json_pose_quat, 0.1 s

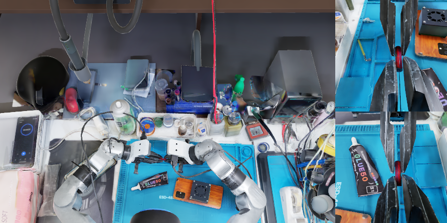R 298 -6 81, 3 78 -62, 100 -5 -2, 6. L 299 17 77, -5 -90 -42, -100 4 1, 6. Camera -8 -34 1043, 45 3 -89, 2 -100 -2
{"right": {"position": [0.298, -0.006, 0.081], "rotation": [0.305, -0.655, -0.618, -0.311], "gripper": 0.006}, "left": {"position": [0.299, 0.017, 0.077], "rotation": [0.392, 0.586, -0.607, 0.366], "gripper": 0.006}}

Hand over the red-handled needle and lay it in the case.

{"right": {"gripper": 0.024}, "left": {"gripper": 0.000}}
